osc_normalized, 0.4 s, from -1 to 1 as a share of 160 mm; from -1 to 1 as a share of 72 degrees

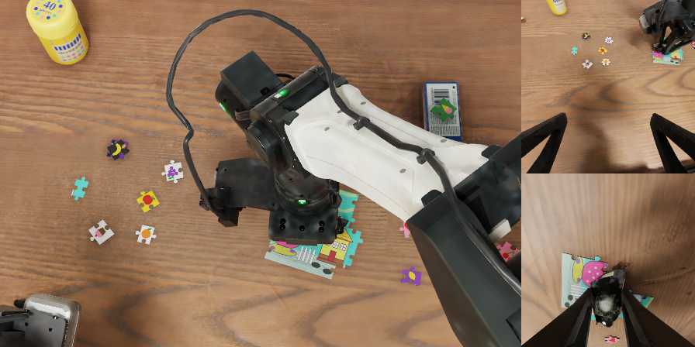R 308 13 16, -2 -1 -100, 100 -3 -2, 31. L 136 217 120, 70 -17 -69, -19 -98 4, 91. Camera 5 1 850, 39 7 -92, 6 -100 -5

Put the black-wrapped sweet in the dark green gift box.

[0.002, 0.002, 0.001, 0.000, 0.000, 0.000, 0.38, 0.000, 0.000, 0.000, 0.000, 0.000, 0.000, -1.00]
